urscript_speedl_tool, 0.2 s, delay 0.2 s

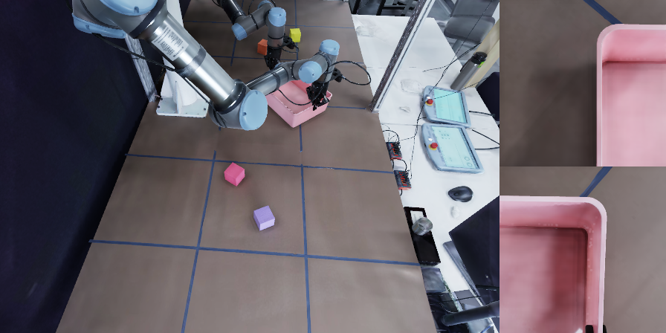R 308 926 999, 0 100 0, 59 0 -81, 7. L 121 926 1252, 0 100 1, 59 1 -81, 7. Camera 1017, 0 82 58, 100 0 0

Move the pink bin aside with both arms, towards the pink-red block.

speedl(in_tool([-0.053, -0.027, -0.003, 0.00, 0.00, 0.14]), a=5) # right
rq_move(255) # right
speedl(in_tool([-0.006, -0.025, -0.002, 0.00, 0.00, 0.14]), a=5) # left
rq_move(254) # left
